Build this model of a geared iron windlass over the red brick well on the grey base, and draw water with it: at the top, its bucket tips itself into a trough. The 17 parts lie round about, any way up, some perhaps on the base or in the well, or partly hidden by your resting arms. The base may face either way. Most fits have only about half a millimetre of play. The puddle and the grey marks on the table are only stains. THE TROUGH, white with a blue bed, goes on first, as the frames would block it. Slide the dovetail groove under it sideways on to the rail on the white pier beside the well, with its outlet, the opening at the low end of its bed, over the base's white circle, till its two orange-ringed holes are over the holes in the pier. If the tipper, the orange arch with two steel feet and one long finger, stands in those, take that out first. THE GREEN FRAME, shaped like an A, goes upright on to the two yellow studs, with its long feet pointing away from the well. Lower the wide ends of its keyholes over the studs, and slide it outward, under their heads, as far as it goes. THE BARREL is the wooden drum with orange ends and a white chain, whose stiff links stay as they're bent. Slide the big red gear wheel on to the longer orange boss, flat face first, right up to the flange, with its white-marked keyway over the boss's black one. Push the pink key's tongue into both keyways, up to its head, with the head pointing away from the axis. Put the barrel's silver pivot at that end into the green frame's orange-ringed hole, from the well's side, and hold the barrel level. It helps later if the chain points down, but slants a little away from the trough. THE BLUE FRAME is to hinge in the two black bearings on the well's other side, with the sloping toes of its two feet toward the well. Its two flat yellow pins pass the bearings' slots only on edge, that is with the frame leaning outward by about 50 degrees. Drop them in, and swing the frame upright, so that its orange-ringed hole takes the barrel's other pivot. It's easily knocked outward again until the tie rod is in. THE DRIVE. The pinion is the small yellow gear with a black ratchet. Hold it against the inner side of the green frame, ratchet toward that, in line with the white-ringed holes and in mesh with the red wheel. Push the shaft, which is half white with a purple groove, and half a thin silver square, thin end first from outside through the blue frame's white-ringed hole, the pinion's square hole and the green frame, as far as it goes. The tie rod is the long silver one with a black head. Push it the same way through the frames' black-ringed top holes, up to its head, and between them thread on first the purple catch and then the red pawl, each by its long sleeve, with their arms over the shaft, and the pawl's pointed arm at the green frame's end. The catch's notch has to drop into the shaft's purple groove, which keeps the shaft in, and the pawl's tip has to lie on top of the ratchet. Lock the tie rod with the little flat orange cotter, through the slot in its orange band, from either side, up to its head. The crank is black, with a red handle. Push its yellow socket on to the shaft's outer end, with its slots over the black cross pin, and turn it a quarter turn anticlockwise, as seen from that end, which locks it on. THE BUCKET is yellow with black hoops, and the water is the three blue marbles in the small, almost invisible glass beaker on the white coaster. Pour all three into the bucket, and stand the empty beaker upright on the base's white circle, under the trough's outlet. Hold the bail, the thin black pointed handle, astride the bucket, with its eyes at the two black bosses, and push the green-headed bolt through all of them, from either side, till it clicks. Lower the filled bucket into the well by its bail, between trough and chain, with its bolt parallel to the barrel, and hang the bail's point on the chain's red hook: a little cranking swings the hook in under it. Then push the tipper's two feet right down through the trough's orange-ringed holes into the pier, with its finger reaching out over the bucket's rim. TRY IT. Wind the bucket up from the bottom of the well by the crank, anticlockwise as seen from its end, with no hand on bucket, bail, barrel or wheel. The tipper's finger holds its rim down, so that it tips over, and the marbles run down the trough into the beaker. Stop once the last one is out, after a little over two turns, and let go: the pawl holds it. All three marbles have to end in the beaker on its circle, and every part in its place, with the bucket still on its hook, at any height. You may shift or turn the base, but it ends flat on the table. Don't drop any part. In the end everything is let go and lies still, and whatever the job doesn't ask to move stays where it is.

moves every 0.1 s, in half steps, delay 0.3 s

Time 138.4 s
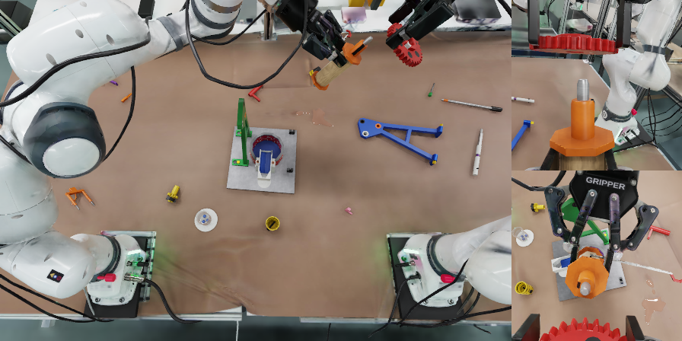C571 R563598351453588500529515594071e647565247 L548615352575544451458474413036e413594301

R480476508503494507490
R480476508503494507490
R480476508503494507490
R480476508503494507490
R483478508503496507490
R487482508
R493490507
R496494507
R497494505
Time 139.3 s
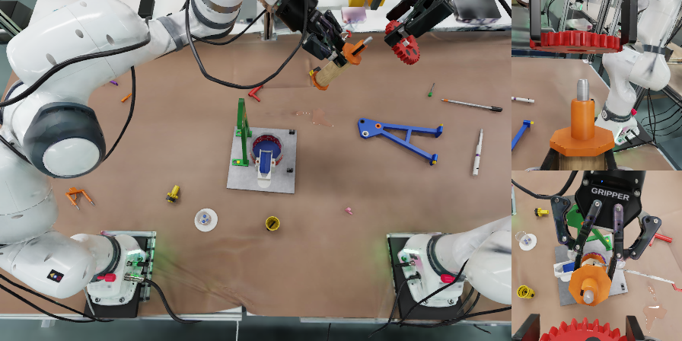C571 R561597352450587500527516595071e647565247 L548615352575544450458474413036e413594301

R497494505
R498494503
R498494503
R498496503
R498496503
R498496503
R498496503
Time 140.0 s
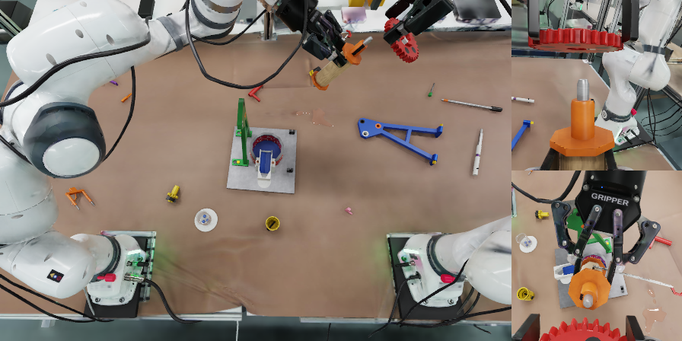C571 R561596352450586500526515595071e647565247 L548615352575544450458474413036e413594301

R499496502
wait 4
R489496505
R477494509
R468494512
R462492513498498499490
R458492515
R458492515
